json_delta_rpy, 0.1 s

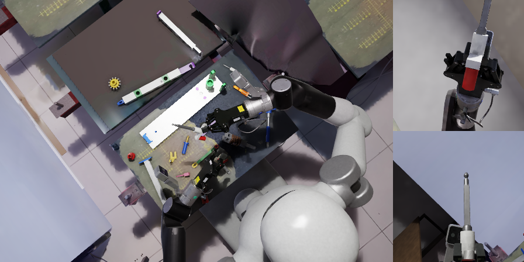R 384 -14 305, 30 95 -4, 72 -25 -65, 14. L 285 -2 216, 22 -92 34, -52 18 83, 29. Camera 329 67 1302, 6 -5 -100, -63 -77 0

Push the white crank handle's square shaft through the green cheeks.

{"right": {"grip": 0.00}, "left": {"position": {"x": 5.7, "y": -9.6, "z": 3.9}, "rotation": {"roll": -1.3, "pitch": 2.5, "yaw": 2.1}, "grip": 0.41}}
